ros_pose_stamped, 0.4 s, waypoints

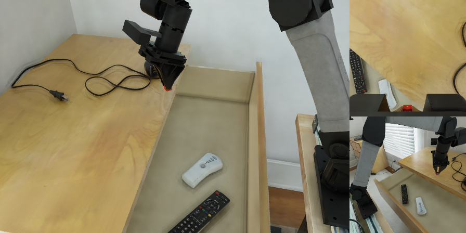R 402 -169 67, 28 30 -91, 68 -73 -3, 12. Camera 224 441 476, 20 -75 -63, -97 -25 0
pose: {position: {x: 0.4020, y: -0.1693, z: 0.0672}, orientation: {x: -0.911, y: -0.355, z: -0.188, w: 0.092}}
gripper: {position: 0.0125}

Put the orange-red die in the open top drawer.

pose: {position: {x: 0.3169, y: -0.2394, z: 0.0634}, orientation: {x: -0.972, y: -0.103, z: -0.208, w: 0.026}}
gripper: {position: 0.0000}
